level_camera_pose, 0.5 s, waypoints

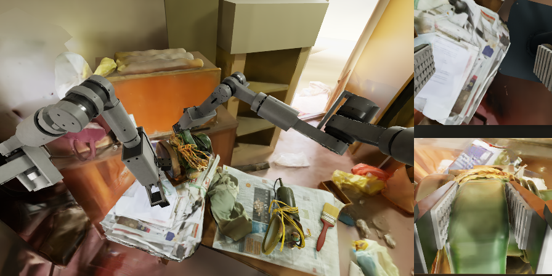R -84 494 631, -41 78 48, 83 10 56, 37. L -103 471 325, 22 97 6, 24 1 -97, 78. Base. Camera 783, 2 64 77, 100 -3 0
R479623408459578548583510556037 L474618331522597506524501403078 B500500500

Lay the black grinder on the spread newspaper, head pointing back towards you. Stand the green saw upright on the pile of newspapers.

R479623408458577549582510556072 L475618331522597506524501403081 B500500499
